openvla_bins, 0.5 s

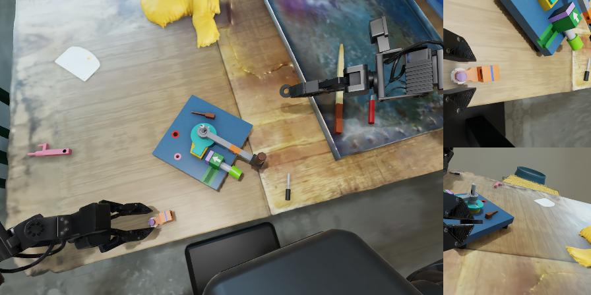R 187 -142 616, -87 6 49, 49 -4 87, 6. L -189 185 612, 59 15 80, 20 93 -32, 37. Camera 709, 0 -32 -95

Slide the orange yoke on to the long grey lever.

128 128 128 128 128 128 0 140 123 121 137 141 99 92
